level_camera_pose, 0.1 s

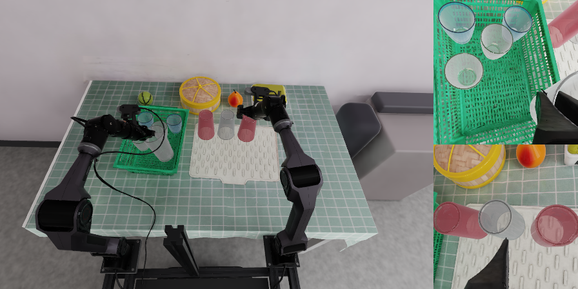R 157 727 641, -22 81 54, 98 19 10, 94. L -244 710 519, 33 81 48, 94 -25 -23, 13. Camera 926, 2 83 56, 100 -3 0
R539682410478581554598519510094 L439678380533581548594475477013

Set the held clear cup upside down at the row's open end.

R536675406467580551593537501095 L443672381545578542588455489000
